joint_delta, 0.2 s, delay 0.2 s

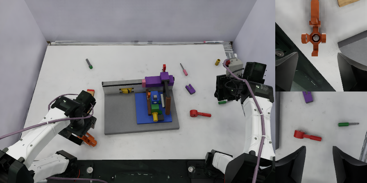R joints -17 66 65 -52 -18 -22, 275 -351 206, 64 12 -76, 18 -98 -1, 49. L joints -28 64 48 -75 -11 -91, 135 233 102, 8 17 -98, 90 -44 0, 74. Camera -168 9 954, 52 0 -86, -1 -100 0

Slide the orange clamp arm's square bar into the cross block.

R500500500500500500501 L499499499493498504501
